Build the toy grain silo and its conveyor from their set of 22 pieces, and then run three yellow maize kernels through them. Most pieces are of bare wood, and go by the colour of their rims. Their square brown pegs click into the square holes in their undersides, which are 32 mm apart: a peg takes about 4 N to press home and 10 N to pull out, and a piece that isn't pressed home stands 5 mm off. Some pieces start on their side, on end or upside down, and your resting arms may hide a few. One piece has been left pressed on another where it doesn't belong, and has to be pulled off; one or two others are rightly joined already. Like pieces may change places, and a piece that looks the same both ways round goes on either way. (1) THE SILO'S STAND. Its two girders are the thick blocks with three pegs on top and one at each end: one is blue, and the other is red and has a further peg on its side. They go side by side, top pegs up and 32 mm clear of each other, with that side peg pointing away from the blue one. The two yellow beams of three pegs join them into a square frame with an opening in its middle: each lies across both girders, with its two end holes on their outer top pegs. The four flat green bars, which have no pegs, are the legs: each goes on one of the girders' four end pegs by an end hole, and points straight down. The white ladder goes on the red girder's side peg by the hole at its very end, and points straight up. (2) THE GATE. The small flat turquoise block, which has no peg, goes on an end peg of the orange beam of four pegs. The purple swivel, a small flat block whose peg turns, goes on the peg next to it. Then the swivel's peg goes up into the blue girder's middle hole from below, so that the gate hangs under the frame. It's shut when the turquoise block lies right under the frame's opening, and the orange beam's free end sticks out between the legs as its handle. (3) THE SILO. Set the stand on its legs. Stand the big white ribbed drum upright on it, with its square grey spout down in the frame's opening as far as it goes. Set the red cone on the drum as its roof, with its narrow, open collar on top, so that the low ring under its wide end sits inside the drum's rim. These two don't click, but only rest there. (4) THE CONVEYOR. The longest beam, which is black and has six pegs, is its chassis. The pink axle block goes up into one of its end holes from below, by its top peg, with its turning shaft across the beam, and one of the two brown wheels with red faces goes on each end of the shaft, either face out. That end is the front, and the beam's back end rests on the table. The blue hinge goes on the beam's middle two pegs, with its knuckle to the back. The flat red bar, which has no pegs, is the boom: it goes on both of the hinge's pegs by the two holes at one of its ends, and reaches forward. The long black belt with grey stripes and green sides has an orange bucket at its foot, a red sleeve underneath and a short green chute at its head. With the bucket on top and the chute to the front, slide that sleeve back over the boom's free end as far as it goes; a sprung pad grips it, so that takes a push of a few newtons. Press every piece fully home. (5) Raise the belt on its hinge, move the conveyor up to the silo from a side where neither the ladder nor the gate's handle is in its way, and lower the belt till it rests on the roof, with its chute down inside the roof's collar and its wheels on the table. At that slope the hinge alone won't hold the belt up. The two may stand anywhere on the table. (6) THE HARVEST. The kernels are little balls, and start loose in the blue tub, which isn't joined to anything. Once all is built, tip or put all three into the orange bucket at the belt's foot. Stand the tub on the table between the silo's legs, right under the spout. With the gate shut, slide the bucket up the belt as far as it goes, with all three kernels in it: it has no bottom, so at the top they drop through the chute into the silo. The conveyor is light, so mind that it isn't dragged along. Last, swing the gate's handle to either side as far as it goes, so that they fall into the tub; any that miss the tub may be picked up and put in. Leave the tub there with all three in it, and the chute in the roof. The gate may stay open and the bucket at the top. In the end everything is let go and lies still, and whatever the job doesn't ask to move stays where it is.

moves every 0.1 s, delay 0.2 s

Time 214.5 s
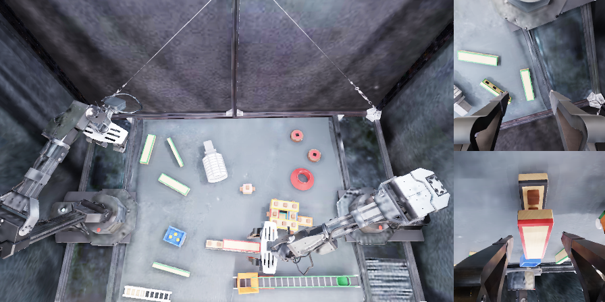C566 R512748270451587505491501400055 L404706343500600498406500534055

R505506502
R505506502
R506506501
R505506502
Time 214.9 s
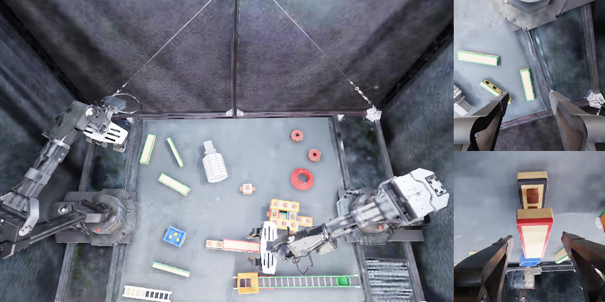C566 R512748270450587505491501400055 L404706343500600498406500534055

R506506502
R504505501
R502503501
R501502500
R501502500
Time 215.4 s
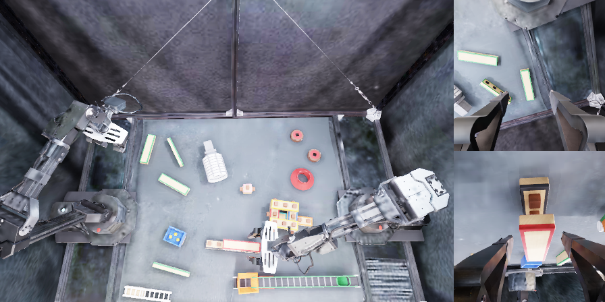C566 R513749270451587505490501401055 L404706343500600498406500534055

hold
hold
hold
R500501500499500499460
R500500499499500500460
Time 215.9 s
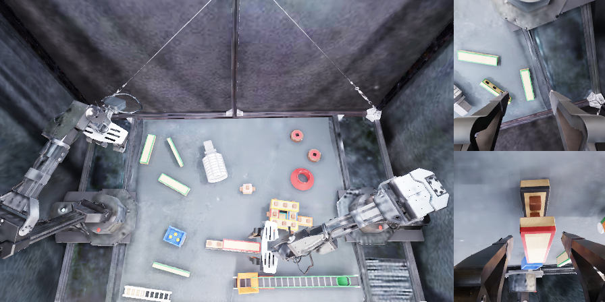C566 R513749270452587506490501401055 L404706343500600498406500534055

R499499500500499500460
R499499500500499500470
R500499500500500500470
R500499500500500500470
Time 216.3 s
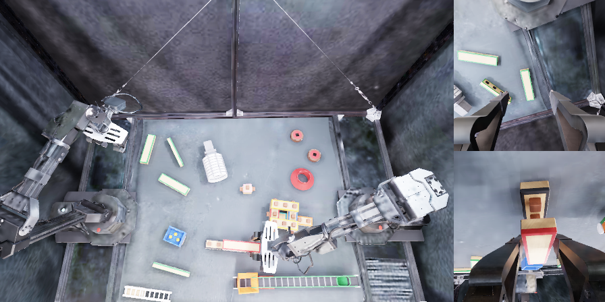C566 R513750270452588505490500401030 L404706343500600498406500534055

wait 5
R499479502500501500490
R499460504500503500490
R498442511499509502490
R497435518499514502490
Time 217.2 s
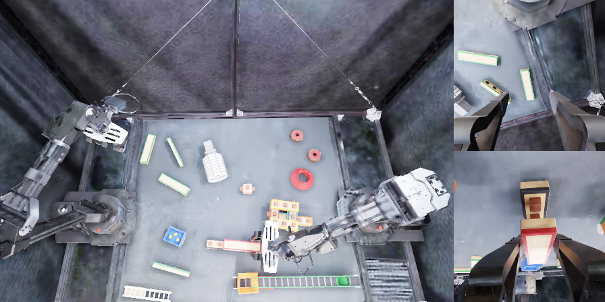C566 R514747271454588506490501401030 L404706343500600498406500534055

R497436523499518502490
R497440526500520502490
R498453528500522503490
R498464530500523503490
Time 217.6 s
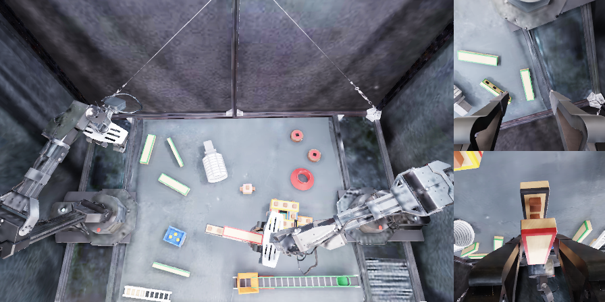C566 R513730276455589512477502403030 L404706343500600498406500534055

R498475531500523503490
R498482532500522502490
R497488532500522502490
R497493532500523502490
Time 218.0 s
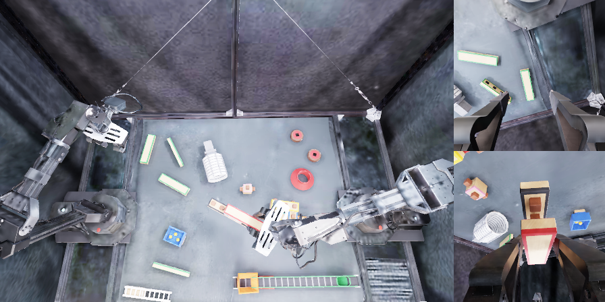C566 R513718288460588525449502414030 L404706343500600498406500534055

R497496531500523502490
R498497531501522501490
R498497532501522501490
R498497532501523501490
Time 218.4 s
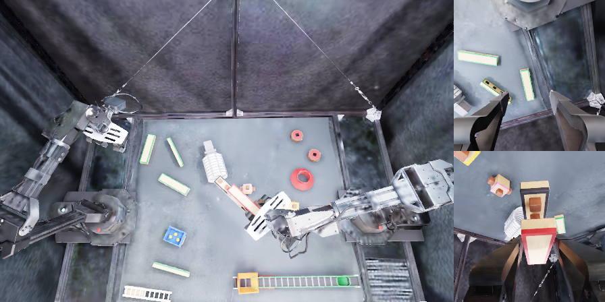C566 R513717299468588535427501431030 L404706343500600498406500534055

R497498532500523502490
R498499532501523502490
R498503532501523501490
R498506532501523501490
